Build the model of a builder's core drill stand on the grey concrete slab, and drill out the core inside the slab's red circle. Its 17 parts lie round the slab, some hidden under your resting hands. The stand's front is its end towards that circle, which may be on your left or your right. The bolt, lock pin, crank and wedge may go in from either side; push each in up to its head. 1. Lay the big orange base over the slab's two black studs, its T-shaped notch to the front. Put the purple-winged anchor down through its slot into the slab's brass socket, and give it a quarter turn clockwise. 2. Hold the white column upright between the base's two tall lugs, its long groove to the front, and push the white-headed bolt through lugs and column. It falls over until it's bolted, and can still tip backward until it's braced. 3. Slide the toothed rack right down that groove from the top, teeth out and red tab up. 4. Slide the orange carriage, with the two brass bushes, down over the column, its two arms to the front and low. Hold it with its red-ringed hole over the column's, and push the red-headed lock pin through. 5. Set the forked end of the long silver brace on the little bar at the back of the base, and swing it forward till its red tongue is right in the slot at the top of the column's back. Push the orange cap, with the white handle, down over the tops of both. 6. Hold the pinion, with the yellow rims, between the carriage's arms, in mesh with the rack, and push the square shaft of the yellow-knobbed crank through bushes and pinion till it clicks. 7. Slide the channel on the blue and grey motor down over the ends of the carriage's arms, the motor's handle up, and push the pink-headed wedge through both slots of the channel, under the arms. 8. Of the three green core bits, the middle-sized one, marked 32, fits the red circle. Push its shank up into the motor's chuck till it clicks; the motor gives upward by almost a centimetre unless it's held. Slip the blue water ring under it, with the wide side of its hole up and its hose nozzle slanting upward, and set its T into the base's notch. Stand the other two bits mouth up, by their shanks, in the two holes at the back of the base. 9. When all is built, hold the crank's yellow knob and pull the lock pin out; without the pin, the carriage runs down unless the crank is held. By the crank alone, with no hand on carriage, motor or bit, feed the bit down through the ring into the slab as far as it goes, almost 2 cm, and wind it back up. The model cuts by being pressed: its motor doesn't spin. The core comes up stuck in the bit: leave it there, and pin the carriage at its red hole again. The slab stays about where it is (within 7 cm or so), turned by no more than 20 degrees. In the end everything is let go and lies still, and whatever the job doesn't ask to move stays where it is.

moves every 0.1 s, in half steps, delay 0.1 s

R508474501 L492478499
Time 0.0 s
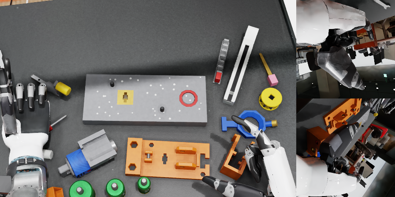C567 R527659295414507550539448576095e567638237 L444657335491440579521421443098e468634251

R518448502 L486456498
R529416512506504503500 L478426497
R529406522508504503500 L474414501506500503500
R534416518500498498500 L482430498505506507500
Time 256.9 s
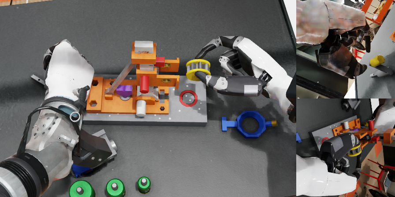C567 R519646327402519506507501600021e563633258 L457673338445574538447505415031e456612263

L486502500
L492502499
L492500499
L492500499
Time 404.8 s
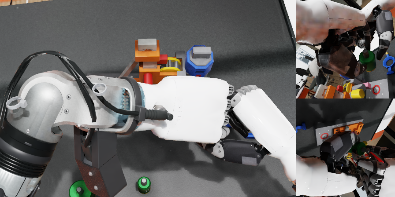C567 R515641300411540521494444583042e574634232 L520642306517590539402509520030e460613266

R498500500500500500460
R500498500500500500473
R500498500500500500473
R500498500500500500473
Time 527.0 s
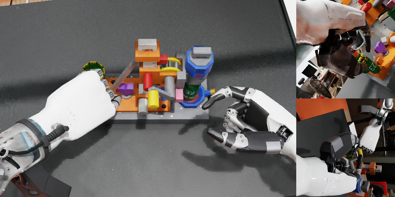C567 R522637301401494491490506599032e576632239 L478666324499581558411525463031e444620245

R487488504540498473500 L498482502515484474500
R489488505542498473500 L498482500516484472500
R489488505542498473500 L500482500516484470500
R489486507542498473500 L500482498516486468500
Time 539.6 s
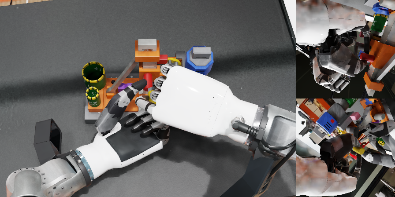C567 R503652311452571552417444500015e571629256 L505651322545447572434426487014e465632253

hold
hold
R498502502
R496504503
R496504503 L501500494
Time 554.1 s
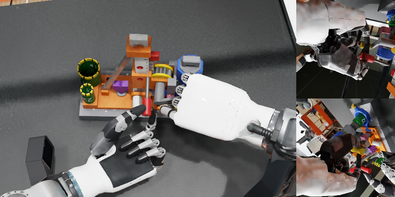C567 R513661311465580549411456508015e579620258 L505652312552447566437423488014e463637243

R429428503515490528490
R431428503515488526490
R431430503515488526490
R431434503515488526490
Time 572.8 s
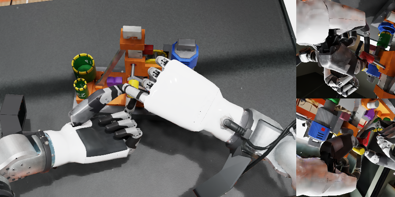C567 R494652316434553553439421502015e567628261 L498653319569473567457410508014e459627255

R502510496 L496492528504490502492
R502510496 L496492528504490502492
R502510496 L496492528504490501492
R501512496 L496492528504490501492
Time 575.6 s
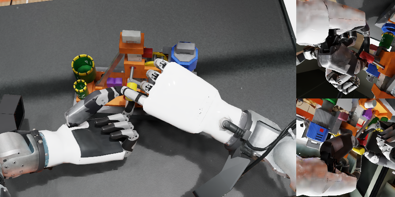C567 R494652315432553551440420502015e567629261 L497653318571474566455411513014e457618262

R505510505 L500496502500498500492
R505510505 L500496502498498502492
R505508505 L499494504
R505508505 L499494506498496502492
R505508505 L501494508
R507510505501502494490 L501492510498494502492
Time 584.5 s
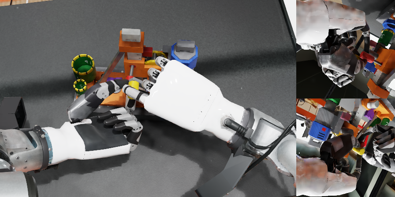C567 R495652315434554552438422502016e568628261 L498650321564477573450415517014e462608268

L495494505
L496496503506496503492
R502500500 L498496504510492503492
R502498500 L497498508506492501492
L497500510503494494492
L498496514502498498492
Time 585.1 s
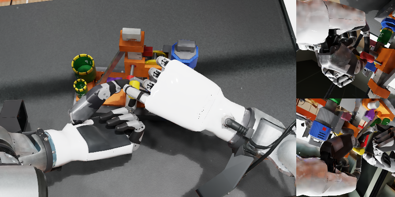C567 R495652315434554552438422502016e568628261 L498650321562475574448416514014e463607269

L498494516503496504492
L496498518504496502492
L495500520503496494491
L499496522506496499491
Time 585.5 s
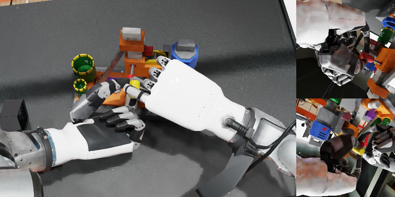C567 R495651315434554552438422502016e568628261 L498650321561474575445418515014e462609268

L499494524507496511491
L497500522503494508491
L497500520502494496491
L499496524504494497491
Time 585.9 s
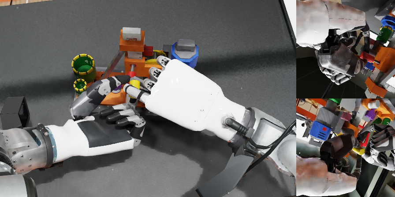C567 R495651315434554552438422502016e568628261 L498650323561474575445418516014e460611267

L499494526505496505491
L497496524503494506491
L495496522504492502491
L495496520504492502491
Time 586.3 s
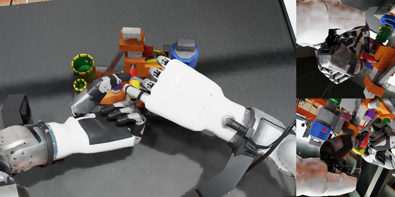C567 R495651315434554552438422502016e568628261 L499650324561474575446417516014e459614265

L495496520504494502491
L494496517504494502491e498504498
L494494517506494503491
L496496518504494502491
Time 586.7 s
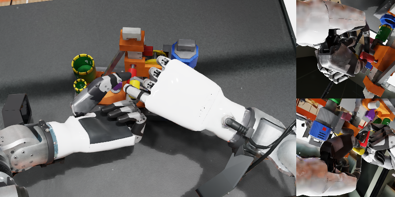C567 R495652315434554552438422502016e568628261 L499650324561474575446417516014e459614265

L494496517504494502491
L494496517504492501491
L494496517504492501491
L494496517504492501491
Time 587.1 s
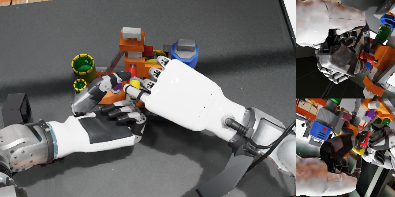C567 R495652315434554552438422502016e568628261 L499650324562474575447417516014e459615265

L494496517504492501491
L494496517504494502491
L494496517504494502491
L494496517504492501491
L494496517504492501491
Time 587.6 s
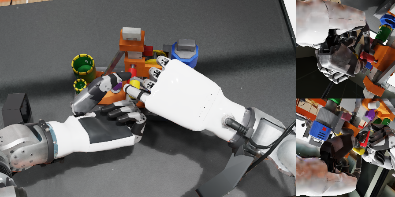C567 R495652315434554552438422502016e568628261 L499650324562475574447417516014e459614265

L494496517504492501491
L494496517504492501491
L490490515507492507491
L488482515511492511491
L486488514510492503491
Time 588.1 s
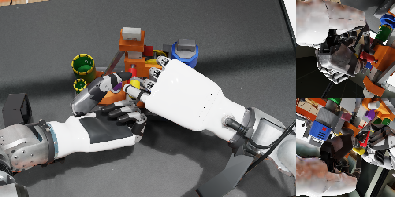C567 R495652315434554552438422502016e568628261 L499650324562476575449415516014e459614265

L486490516509492491491
L489482521511494495491
L487480521507494511491
L487484521506494503491
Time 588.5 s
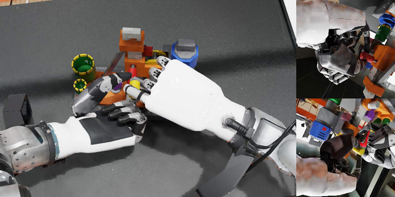C567 R495652315434554552438422502016e568628261 L499650324562475574449415515014e459615265

L488490519505492491491
L489480525511492495491
L489482525507494511491
L489486523506494503491
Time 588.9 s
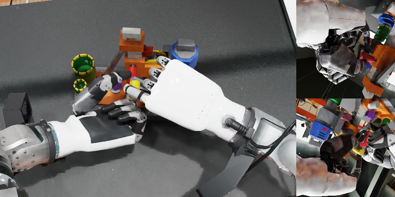C567 R495652315434554552438422502016e568628261 L499650325562475574449415515014e459616264

L487488523507492491491
L489482527509492493491
L489482527508494503491
L489484523506494503491
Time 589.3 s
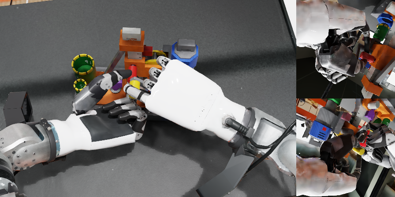C567 R495652315434554552438422502016e568628261 L499651325562475574449415514014e459617263

L489484521506492499491
L489484521506492497491
L489484521506492497491
L489484521506492497491
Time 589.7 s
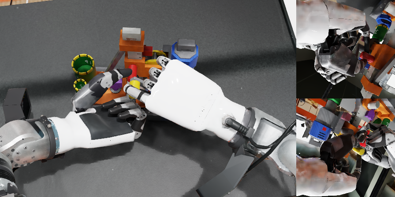C567 R495652315434554552438422502016e568628261 L499651326562475574449415514014e459618263

L490484519506492497491
L488484519506492497491
L488484519506492497491
L490484519504492497491
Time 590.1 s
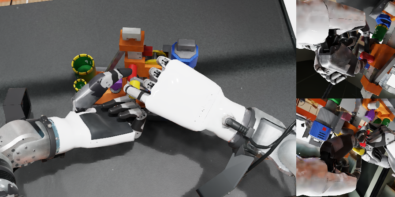C567 R495652315434554552438422502016e568628261 L499651326562475574450415513014e459618262

L488484519504492497491
L488484519504492497491
L490484519506492497491
L488484519506492497491
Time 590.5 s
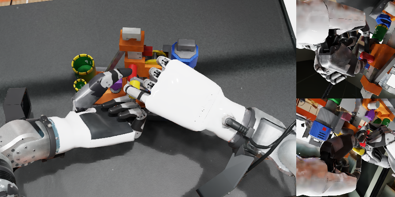C567 R495652315434554552438422502016e568628261 L499651326562475574449415514014e459619262

L488482519507490491491
L486482518506486485491
L488482519507488495491
L485482522505494505491
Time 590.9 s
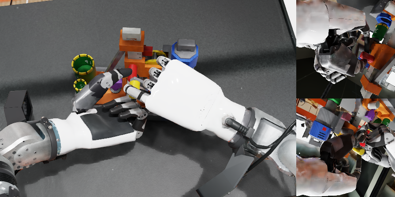C567 R495652315434554552438422502016e568628261 L499651326560473575447416513014e459619262

L488482519505490509491
L488482519506490503491e508442533
L488482519509488495491e503462523
L486486516506488497491e504472517
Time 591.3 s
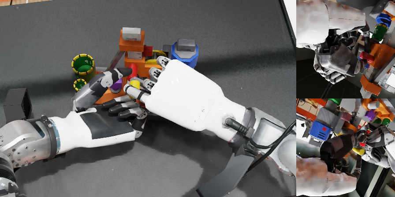C567 R495652315434554552438422502016e568628261 L499651326561475575448415513014e459617263

L488482519508490497491
L488484519506492499491
L488482519508492499491
L488482519508492499491
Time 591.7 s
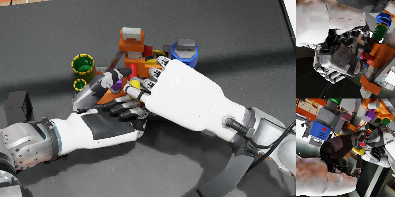C567 R495652315434554552438422502016e568628261 L499651326560474576447416513014e460615265

L488482519508492499491
L488482519508492499491
L488482519508492501491
L488482519508492501491
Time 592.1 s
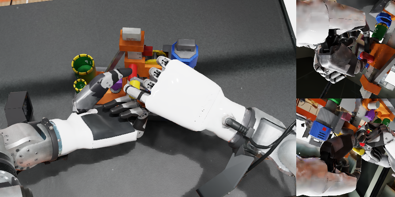C567 R495652315434554552438422502016e568628261 L499651326560473576447416512014e460615265

L488484519506492501491
L488482519508494499491e494500497
L488482519508494499491e492502497
L488480519508494499491
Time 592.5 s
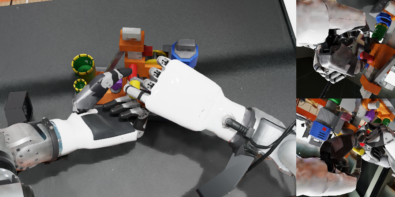C567 R495652315434554552438422502016e568628261 L499651326560473576447416512014e460614265

L488482519506492499491
L488482519506492499491
L488482519506492499491
L488482519508492499491
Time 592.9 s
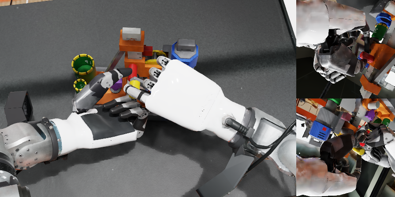C567 R495652315434554552438422502016e568628261 L499651326560474576447416513014e460615265

L488482519508492499491
L490486513506494501491
R500502498 L493490507506496501491
L494494503504496502491
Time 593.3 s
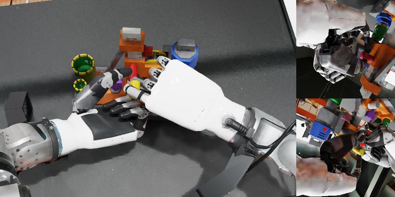C567 R495652315434554552438422502016e568628261 L499651326559473576447416512014e460613266

R500502498 L496494501
R500504498 L496498499502498502491
R500504498 L499500496
R500504498 L501502494502502502491
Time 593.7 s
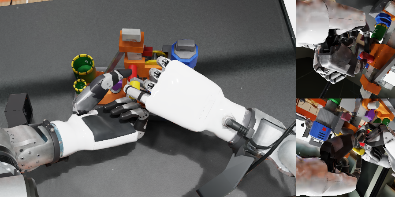C567 R495652315434554552438422502016e568628260 L499651326559473576447416511014e461611267

R500504500 L499502494
R500504500
R500504500
hold
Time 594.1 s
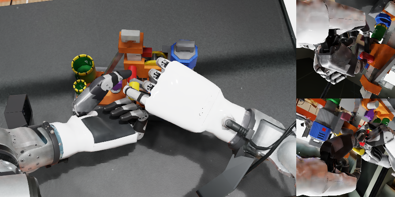C567 R495652315433554552438422502016e568628260 L499651325559473576448415510014e462611268

hold
hold
R502504500
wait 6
R502502500498502500520 L500500498500502502519
R502502500498502500520 L500500498500502502519
R502502502498502500515 L500500498500502502514
R496494499 L504506497
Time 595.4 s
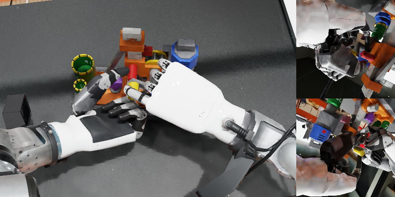C567 R496653315435555552437422504025e568628260 L498650326558472576447416509022e462611268

R496494499 L506506497
R496494499 L506506497
R496494499 L504506497
R496494499 L504504497
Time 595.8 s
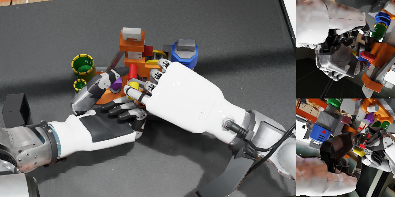C567 R496653315435555552437422504025e568628260 L498650326559472576448415509022e462610268

R496494499 L504504497
R496494499 L504504497
R498494500 L502504498
R498496500 L502506498
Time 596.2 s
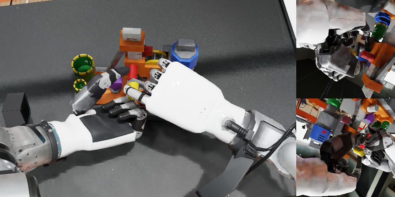C567 R496653315435556552437423504025e568628260 L498650326559472576448415509022e462610268

L502504498
R498496500 L502504498
L501504496
L501504496
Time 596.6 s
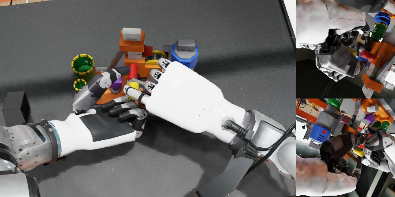C567 R496653315435556552437423504025e568628260 L498650326559472576448415509022e462610268

L501506496
L500504498
L502504498
L500504498
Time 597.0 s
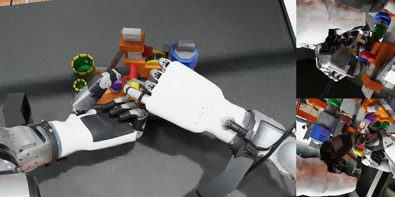C567 R496653315435556552437423504025e568628260 L498650326559472576448415509022e462610268

L500504498
hold
hold
hold
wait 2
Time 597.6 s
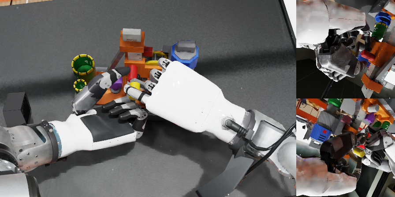C567 R496653315435556552437423505025e568628260 L498650326559472576448415510022e462610268

hold
hold
R501490492502498502500 L495508495498500500500
R505480489 L491514489
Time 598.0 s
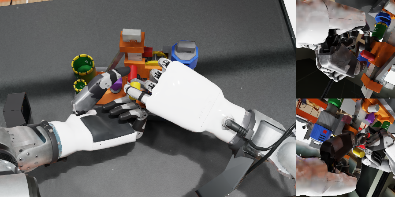C567 R496653315435556552437423504025e569628260 L498650325559472576448415510022e461611267

R510472485 L486520484
R514468484 L480528479
R514468482 L475534477
R515468480 L477534475495504505500
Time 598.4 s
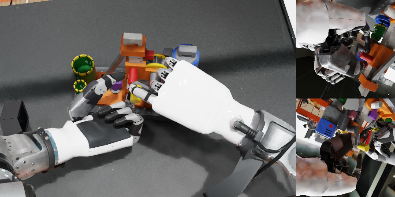C567 R499648313435555553437423504025e573627258 L495653323557471577447416508022e460614265

R522452489500506500500 L475524471502504512500
R533436498498514498500 L469512472514504518500
R532430504500518498500 L470520464513506526500
R538434519500524500516 L461538455512504532512
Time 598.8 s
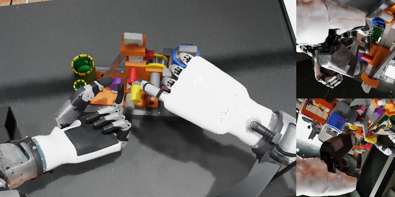C567 R504640313440557556435424508025e578624255 L491652321559466574450413500022e459614265

R545442530500530498516 L451536454514504532512
R546452532498530498510 L459528460514504530508
R551468541500532502510 L462522467516504530512
R558484550499534506509 L461520471518504531512
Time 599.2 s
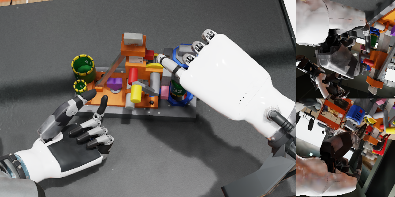C567 R511632319452558566438424521041e581623252 L483654316562465570463408487036e462612267

R554494547501530506506 L465520473516504530508
R554510553501528510500 L462520479515504528509
R536514537501520506500 L474522483505504521509
R524512521500512502500 L482520486498502516506
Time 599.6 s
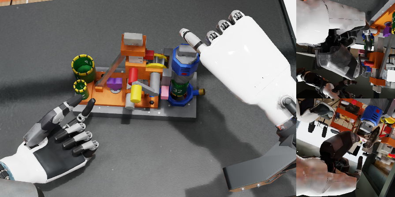C567 R517632326458556571446421530043e580623252 L478655315566463566472407477043e462612267

R511504505 L494520487493504509500
R506504503 L496520487493504509500
R506504503 L496518487493502507500
R506504503 L496520487493502507500
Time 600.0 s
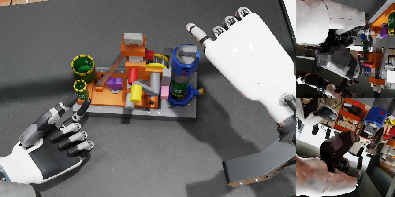C567 R518632326459556572446421530043e580624252 L478655315567464565473407477043e461612267

R506504503 L497516490493502507500
R504502501 L501512492495502505500
L501508494
hold
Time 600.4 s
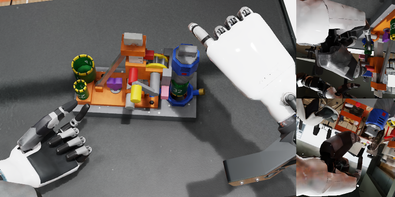C567 R519633327460556572446422531043e580624251 L477657314568468566475405479043e461612267

hold
hold
hold
hold
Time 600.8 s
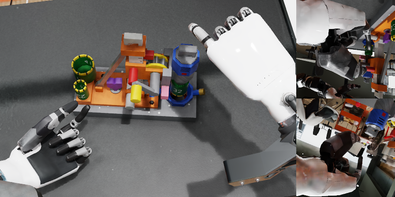C567 R519633327460556572446422531043e580624251 L477658313569468566476405480043e461612267

hold
hold
hold
hold
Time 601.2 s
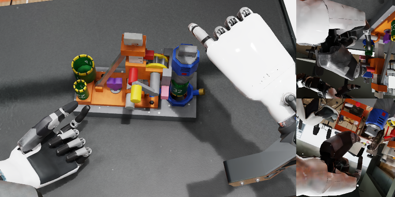C567 R519633326460556572446422530043e580624251 L477658313569468566476405480043e461612267

hold
hold
hold
hold
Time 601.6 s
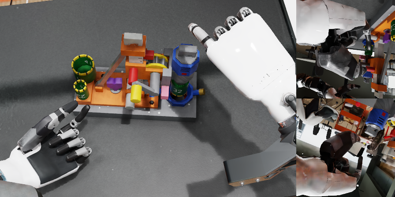C567 R519633326460556572446422530043e580624251 L477658313568468566476405480043e461612267

hold
hold
hold
hold
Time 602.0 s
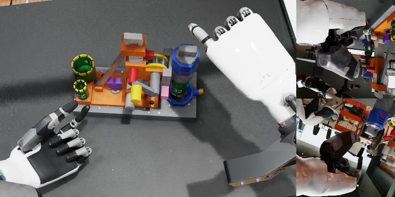C567 R519633326460556572446422530043e580624251 L477658313568468566476405480043e461612267

done
